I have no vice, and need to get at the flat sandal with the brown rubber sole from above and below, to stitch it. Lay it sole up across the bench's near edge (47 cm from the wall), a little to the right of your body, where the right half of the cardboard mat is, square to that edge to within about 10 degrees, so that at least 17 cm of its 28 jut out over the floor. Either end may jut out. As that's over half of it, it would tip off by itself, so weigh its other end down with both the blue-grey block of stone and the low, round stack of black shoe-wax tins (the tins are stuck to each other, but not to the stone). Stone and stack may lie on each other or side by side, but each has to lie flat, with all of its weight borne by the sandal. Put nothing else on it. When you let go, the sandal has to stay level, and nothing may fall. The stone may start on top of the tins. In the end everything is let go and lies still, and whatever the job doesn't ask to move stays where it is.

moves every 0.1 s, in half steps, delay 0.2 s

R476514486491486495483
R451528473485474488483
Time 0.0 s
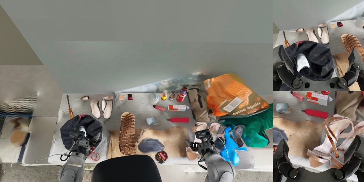C563 R583775319480559578597501524127e567763201 L436763326516524596599499484126e413741190

R462518480489482491490
R462520480489480491500
R449528471483472488500
R462518480487482491500e543480489
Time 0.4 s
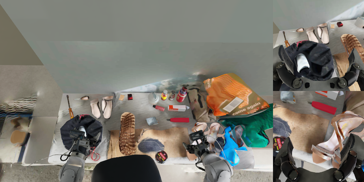C563 R577779315474566570593498536110e571762199 L436763326516524596599499484126e413741190

R460518480489480491500e549478491
R449530469485472488500
R461520478489480493500
R460518480487480491500e551478507
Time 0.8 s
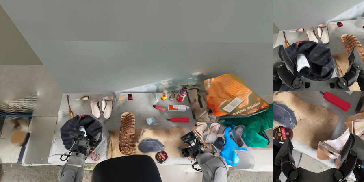C563 R569784311470575559586495551110e579758199 L436763326516524596599499484126e413741190

R449528471483472488500e570470519
R461520476489480491500
R461520476489480491500
R449528469483474488500e563474542
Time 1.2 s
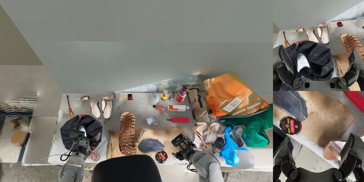C563 R561788306467582546577495564110e590754201 L436763326516524596599499484126e413741190

R462518482489480493500e566466535
R468518483489482493500
R465522477487480491500
R462518480489480491500e544478552
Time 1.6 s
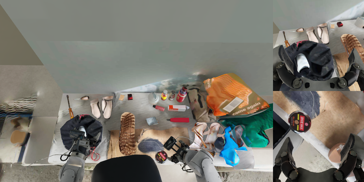C563 R553792302467588534567496574110e599750207 L436763326516524596599499484126e413741190

R477510490493488495500e549466541
R483510490495490494500
R483512488493490495500
R481510490494490497500e526480537
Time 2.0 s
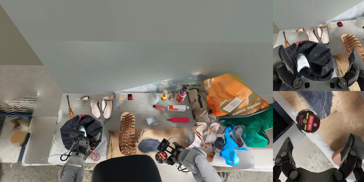C563 R547795299468591525558498581110e606746215 L436763326516524596599499484126e413741190

R483508494496492496500e532472539
R491508493495492494500
R489506493496494498500
R489504495498494498500e515484525
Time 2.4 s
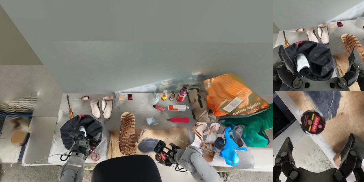C563 R544797297470593519553500585110e610743222 L436763326516524596599499484126e413741190

R489506493498494498500e519480528
R493506495498494496500
R494504497
R496500498e507490513
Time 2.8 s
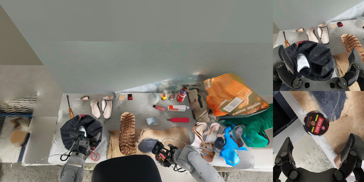C563 R542798296470594516550501587110e612741226 L436763326516524596599499484126e413741190

Re509486511
hold
hold
hold
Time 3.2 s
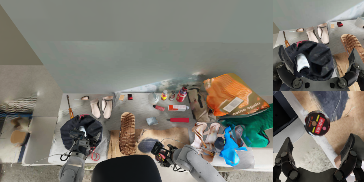C563 R542798296471594516549501587110e613740227 L436763326516524596599499484126e413741190

R492524503
R486544505
R486548501
R492528499e499502510
R494522501e503496512
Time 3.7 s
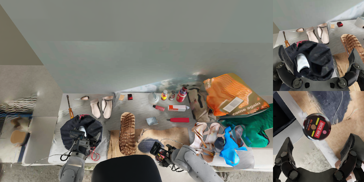C563 R540804296471594516549500587110e611743228 L436763326516524596599499484126e413741190

R498524502
R496524500
R494520501
R494516501
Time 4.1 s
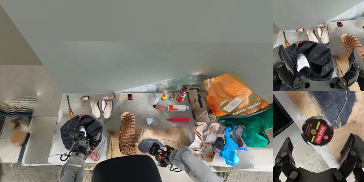C563 R539808297471594516549501587110e610744229 L436763326516524596599499484126e413741190

R496514500
R496512500e501498510
R496512500e503498510
R500512502
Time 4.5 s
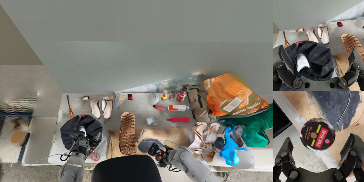C563 R538811297471594516549501587110e609745229 L436763326516524596599499484126e413741190

R500510502
R498506500498500500460
R498502500500500500460
R500500500500500500460
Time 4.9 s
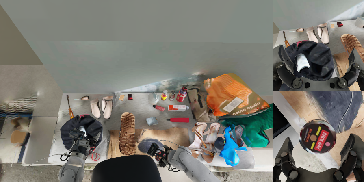C563 R538813297471594516549501587110e609745230 L436763326516524596599499484126e413741190

R500500500500500500460
R500500500500500500460
R500500500500500500460
hold
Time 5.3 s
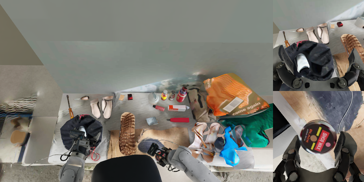C563 R538813297471594515549501587080e609745230 L436763326516524596599499484126e413741190

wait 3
R498454502
R496406504
R477414535504494502490
R463448552504490500490
R453466555502490502490e470522576
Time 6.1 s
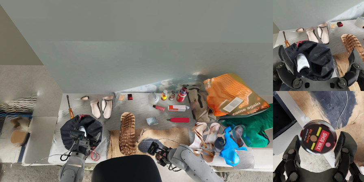C563 R537803297471595514549502587080e610744233 L436763326516524596599499484126e413741190

R450480558502490502490e472510579
R454492561502490500490
R450498560500490500490
R466498540500494500490
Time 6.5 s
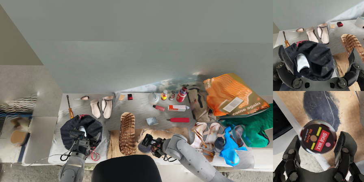C563 R528797308470594513542502591080e604748246 L436763326516524596599499484126e413741190

R466498540502492500490e486486556
R459500549502490500490e481480568
R454498561502490500490
R468500542500492500490
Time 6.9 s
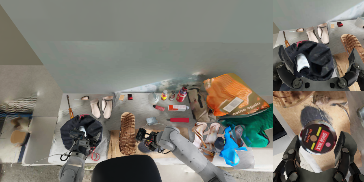C563 R520797317469594511537502593080e597750257 L436763326516524596599499484126e413741190

R468500540500494500490
R459500549500492498490e470474561
R450498558500490500490e465464572
R472498543502492498490
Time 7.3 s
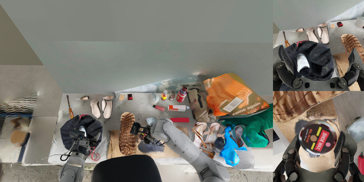C563 R512797326468594509531502595080e590749267 L436763326516524596599499484126e413741190

R470498541502492498490
R459500549500492500490
R452498557500492500490e452464557
R470500539500494500490e475460547
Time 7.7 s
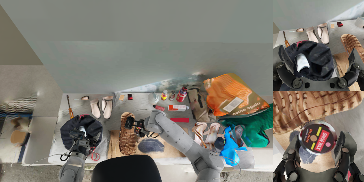C563 R505797335468594507525501597080e583745278 L436763326516524596599499484126e413741190

R474498543502492498490
R463500550500490498490
R455498551500492500490
R470498541502494500490
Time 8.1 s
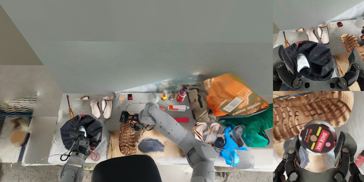C563 R498797343467594505521502598080e576740285 L436763326516524596599499484126e413741190

R481510532e468474523
R482516524500498498490e472476519
R490518519
R490514515500496500490
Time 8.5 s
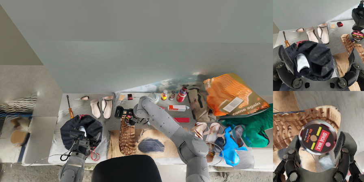C563 R490798352466594504515501599080e565735291 L436763326516524596599499484126e413741190

R491512513
R493508511
R493506509
R495506509
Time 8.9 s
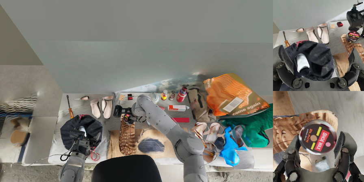C563 R488801354467594503514502599080e561734293 L436763326516524596599499484126e413741190

R495506509500498498490
R495506509
R495504507
R498502504
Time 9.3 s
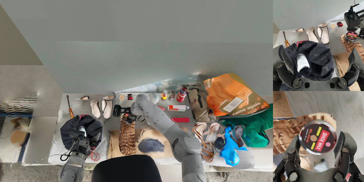C563 R487803356467594502513502599080e558733294 L436763326516524596599499484126e413741190

hold
hold
hold
R500500502502498500526
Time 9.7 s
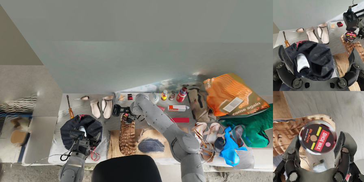C563 R486803356467594502513502599080e556733294 L436763326516524596599499484126e413741190

R502500500502498500526
R502500500500500500522
R502500500500500500506
hold
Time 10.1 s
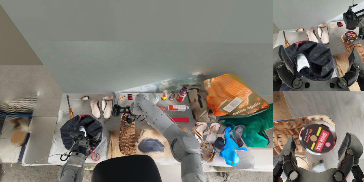C563 R486803357467594503512501599101e557733294 L436763326516524596599499484126e413741190

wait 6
R516464498
R532428497
R551442503502492502477
R562478502502480502477
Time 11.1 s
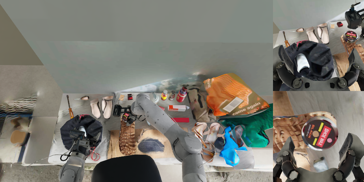C563 R489799356468595502512502599105e560732294 L436763326516524596599499484126e413741190

R556502498500484500486
R554504498500486500500
R562506496500482500500e544478497
R568508499500484500500e546476497
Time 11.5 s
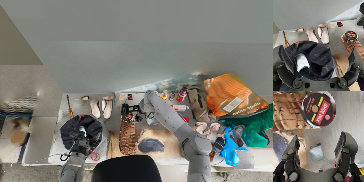C563 R500795355467594499501501600083e569730293 L436763326516524596599499484126e413741190

R572508498502484498500
R568510497500484498500
R562508498500486500500
R555504504501490494500
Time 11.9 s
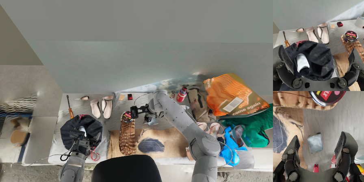C563 R512796354466594494488502599083e577726293 L436763326516524596599499484126e413741190

R551508503501492492500
R540506500502492496500
R540504502502492496500
R532504501500494498500e495456507
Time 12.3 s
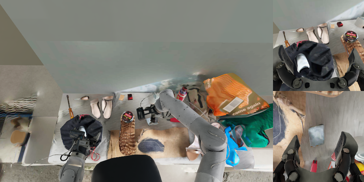C563 R521797354466594492481501598083e582711295 L436763326516524596599499484126e413741190

R526504501502494496500
R524502503502496496500
R514500501
R514500501500496498500
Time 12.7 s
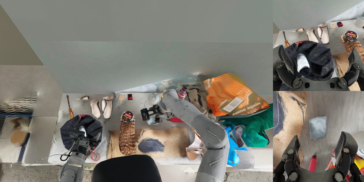C563 R526798354468594491477501597083e582704296 L436763326516524596599499484126e413741190

R512500501e492482505
R516500502502496498500
R514502503
R504500502
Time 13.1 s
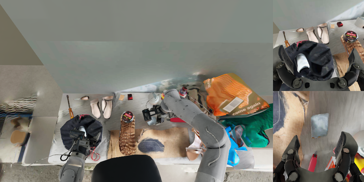C563 R529799353468594490474502597083e581702297 L436763326516524596599499484126e413741190

Re492488503
Re492488503
hold
hold
